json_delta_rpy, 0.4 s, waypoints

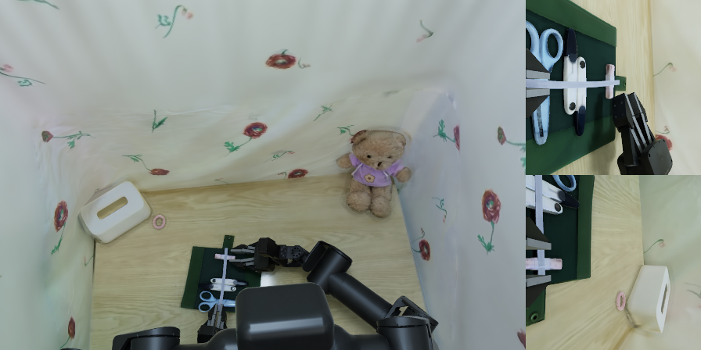R 315 99 45, 14 91 -40, 99 -15 0, 25. L 161 154 31, 87 -14 -47, -15 -99 1, 10. Camera 9 30 1366, 40 -2 -92, -5 -100 0

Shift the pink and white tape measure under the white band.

{"right": {"position": {"x": 4.4, "y": 4.9, "z": -16.9}, "rotation": {"roll": 0.3, "pitch": -0.2, "yaw": -0.1}}, "left": {"position": {"x": 0.0, "y": 0.1, "z": 0.1}, "grip": 0.00}}
